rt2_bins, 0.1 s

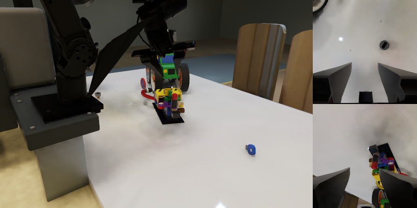R 270 -256 220, 43 10 -90, -55 82 -17, 44. L 259 272 145, 41 -14 -90, -90 -21 -38, 46. Camera -146 -737 383, 56 74 -37, 79 -61 0

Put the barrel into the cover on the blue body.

0 122 124 130 124 128 122 120 126 127 123 119 130 140 121
